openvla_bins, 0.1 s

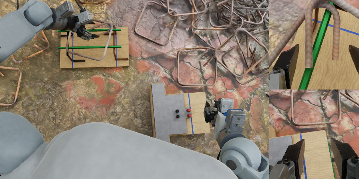R 280 50 914, 3 -41 91, 100 5 -1, 34. L -170 -260 1097, 54 -3 84, 33 93 -18, 63. Camera 1174, 0 -18 -98

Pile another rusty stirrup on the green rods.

128 128 128 128 128 128 87 119 126 117 127 123 134 162
